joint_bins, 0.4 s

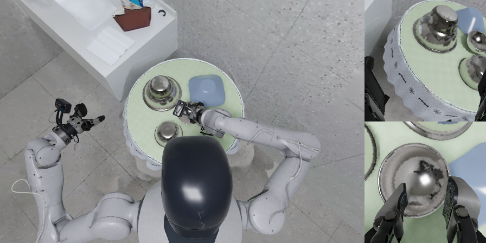R joints 7 -49 0 -116 -23 11 57, 454 -14 105, 51 43 -74, 84 -42 34, 43. L joints 110 -36 -140 -112 -13 -25 -55, 402 388 228, 76 -59 -28, -50 -80 34, 110. Camera 43 14 1142, 32 1 -95, 0 -100 -1

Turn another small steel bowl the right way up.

120 126 135 140 139 133 119 79 121 133 149 136 123 126 140 231
